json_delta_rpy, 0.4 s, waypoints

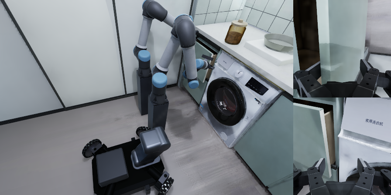R 542 -88 677, 80 38 -47, 45 -89 3, 59. L 626 353 700, 40 0 -92, -92 0 -40, 65. Camera -381 -1042 1438, 22 68 -70, 95 -31 0

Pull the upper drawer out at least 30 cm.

{"right": {"position": {"x": 24.1, "y": -23.6, "z": 154.2}, "rotation": {"roll": -1.2, "pitch": 0.3, "yaw": 12.2}, "grip": 0.63}, "left": {"position": {"x": -88.2, "y": -1.0, "z": 10.3}, "rotation": {"roll": 0.0, "pitch": 20.5, "yaw": 0.0}, "grip": 0.76}}
